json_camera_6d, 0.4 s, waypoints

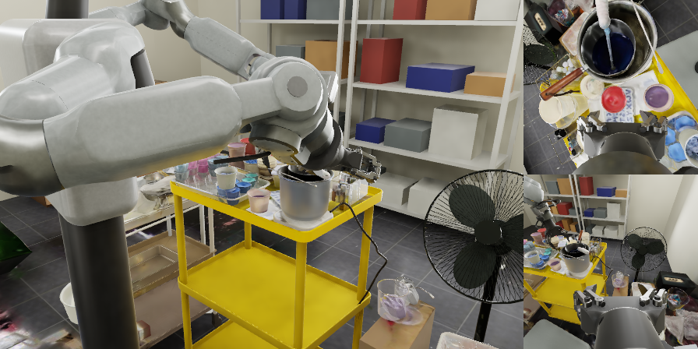R 147 5 755, 39 29 88, 89 13 -44, 89. L 66 -19 1287, 21 92 32, -93 29 -23, 89. Camera 536, 0 -94 -34
{"right": {"position": [0.147, 0.005, 0.755], "rotation": [0.241, -0.947, 0.211, 0.891, 0.129, -0.436], "gripper": 0.089}, "left": {"position": [0.066, -0.019, 1.287], "rotation": [0.306, 0.250, -0.919, -0.928, 0.293, -0.230], "gripper": 0.089}}

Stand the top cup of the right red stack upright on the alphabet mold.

{"right": {"position": [0.147, 0.005, 0.755], "rotation": [0.241, -0.947, 0.211, 0.891, 0.129, -0.436], "gripper": 0.089}, "left": {"position": [0.053, -0.084, 1.447], "rotation": [0.546, 0.245, -0.801, -0.819, 0.356, -0.449], "gripper": 0.089}}
